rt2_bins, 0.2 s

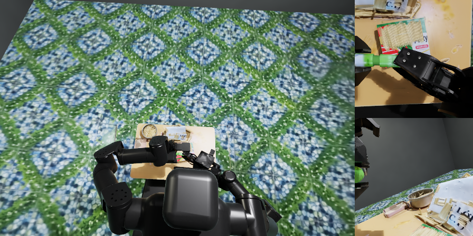R 302 -10 194, 46 87 -17, -34 0 -94, 18. L 304 55 202, 0 -26 -96, -100 0 0, 18. Camera 75 46 1335, 39 0 -92, 5 -100 2

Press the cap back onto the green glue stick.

0 128 131 128 128 128 128 255 128 122 127 128 128 128 255
